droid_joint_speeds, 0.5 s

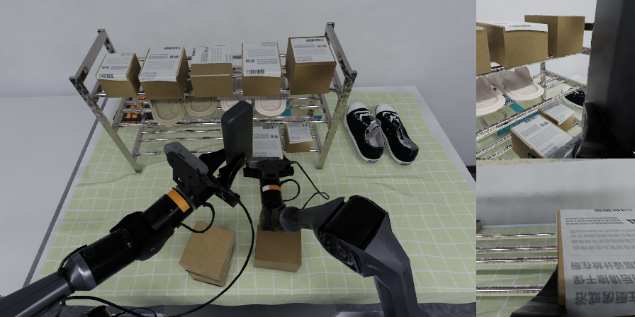R joints 44 126 -59 48 -66 -19, 460 -58 119, 100 3 -9, 3 -100 -3, 78. L joints -45 69 -42 1 -23 -1, 293 28 339, 73 -69 -1, -69 -73 1, 24. Camera -5 7 749, 58 3 -82, 0 -100 -3

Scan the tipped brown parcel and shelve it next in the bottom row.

[-0.13, 0.20, -0.33, -0.07, 0.10, -0.07, 0.39, 0.00, 0.00, 0.00, 0.00, 0.00, 0.00, 1.00]
